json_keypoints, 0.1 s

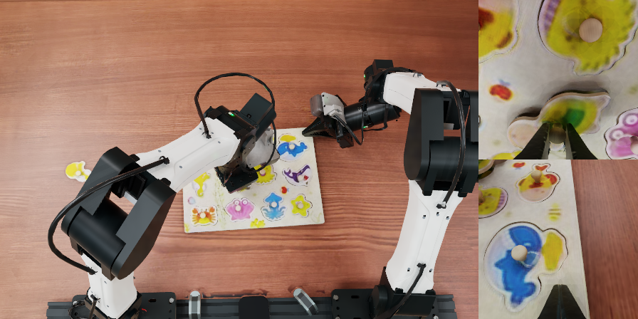R 373 -133 21, -6 83 -55, 100 2 -8, 0. L 270 36 33, 0 0 -100, -90 -45 0, 10. Camera 12 19 880, 33 0 -94, -2 -100 -1
{"right": {"points": [379.7, -232.9, 87.4, 362.7, -133.3, 21.9, 382.7, -132.9, 20.3]}, "left": {"points": [270.0, 36.4, 153.5, 256.8, 29.7, 33.4, 283.9, 43.2, 33.5]}}

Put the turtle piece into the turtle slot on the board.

{"right": {"points": [371.9, -234.1, 72.0, 349.9, -141.5, -1.7, 369.8, -141.0, -4.3]}, "left": {"points": [271.6, 35.8, 143.8, 259.8, 33.5, 24.0, 277.7, 42.4, 23.7]}}
